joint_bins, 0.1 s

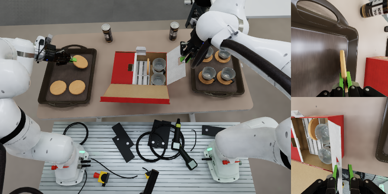R joints 16 -28 1 -136 23 112 13, 382 -211 221, -8 35 -93, -8 -93 -35, 25. L joints -10 7 28 -132 -62 115 45, 519 399 67, 16 -74 -65, 15 -63 76, 8. Camera -151 -9 959, 42 0 -91, -4 -100 -1

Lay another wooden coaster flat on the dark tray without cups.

128 128 128 128 128 128 128 70 128 128 128 128 128 128 128 0
